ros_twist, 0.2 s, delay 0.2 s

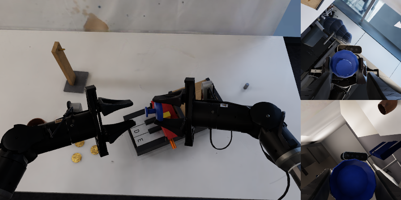R 238 -7 350, 18 95 -23, -61 -8 -79, 51. L 221 67 364, 41 -89 -20, 62 11 78, 44. Camera -7 6 875, 46 2 -89, 3 -100 0

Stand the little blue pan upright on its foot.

right_twist: {linear: {x: 0.000, y: 0.000, z: 0.000}, angular: {x: 0.00, y: 0.00, z: 0.00}}
right_gripper: {position: 0.045}
left_twist: {linear: {x: 0.000, y: 0.000, z: 0.000}, angular: {x: 0.00, y: 0.00, z: 0.00}}
left_gripper: {position: 0.044}
